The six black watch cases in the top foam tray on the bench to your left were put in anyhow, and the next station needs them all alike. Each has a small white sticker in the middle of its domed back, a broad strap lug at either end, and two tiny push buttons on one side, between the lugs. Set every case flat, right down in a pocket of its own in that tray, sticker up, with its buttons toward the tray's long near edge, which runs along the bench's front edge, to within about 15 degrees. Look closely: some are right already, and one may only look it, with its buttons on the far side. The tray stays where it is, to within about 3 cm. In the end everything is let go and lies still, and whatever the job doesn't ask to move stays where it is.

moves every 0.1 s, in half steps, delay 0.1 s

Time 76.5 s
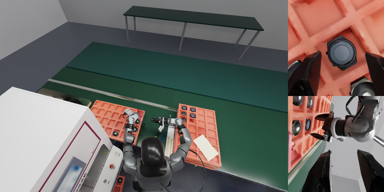C551 R515729370402510517486404476033e576716325 L467757389464586535570500572057e473720328

hold
hold
L498508500500500500491
L498514501500500500491
L495518503500500500495
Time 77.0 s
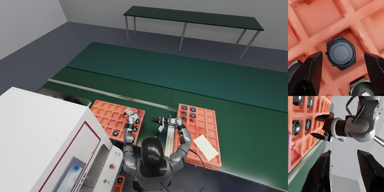C551 R515729370402510517486404476033e576716325 L467757390464587535570500571052e473720328

L492522498
L496520499
L499518498
L497520495
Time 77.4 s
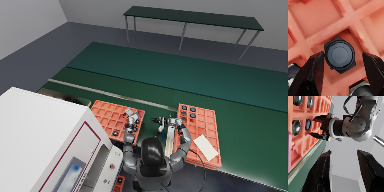C551 R515729370402510517486404476033e576716325 L467759390465586536570499571049e473720328

L497522493
L497520493
L497518493
L497514495
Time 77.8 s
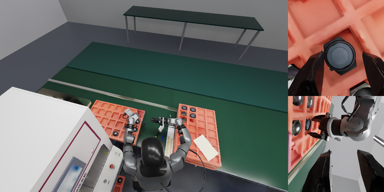C551 R515729370402510517486404476033e576716325 L467760390465586536570499571049e473721328

L497514493
L497512495
L499510496
L499508496
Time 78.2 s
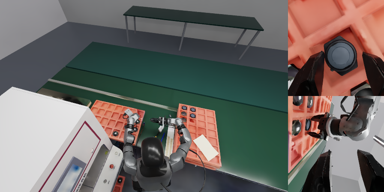C551 R515729370402510517486404476033e576716325 L467761390465586536570499571049e473721328

L499508496
L500504498
hold
hold
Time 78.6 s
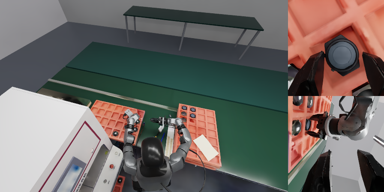C551 R515729370402510517486404476033e576716325 L467762390464587535570500571049e473721328

hold
L500500500500500500484
L500500500500500500484
L500500500500500500489
L500500500500500500490
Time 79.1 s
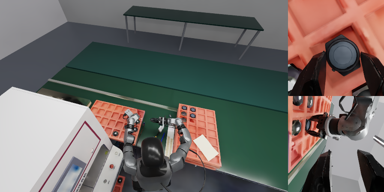C551 R515729370402510517486404476033e576716325 L467762390464587535570500571044e473721328

L500500500500500500490
L500488502
L500476502
L500466502
L501464506
L503464507
L503464505
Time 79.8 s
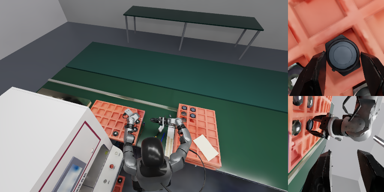C551 R515729370402510517486404476033e576716325 L466759390463586534570502571044e473720328

L501476502
L503486505
R496500499 L508484508503518497490
R492502500 L510478509501534496490
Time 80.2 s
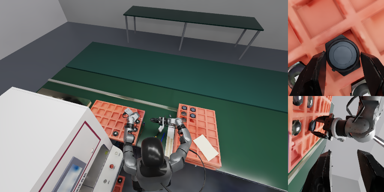C551 R515729370402510517486404476033e576716325 L466757390464586535571502570044e472719328

R489500502 L515474508501544496490
R487500501 L519470509501546496490
R487500501 L522466511503548497490
R485498503 L520466509503548497490
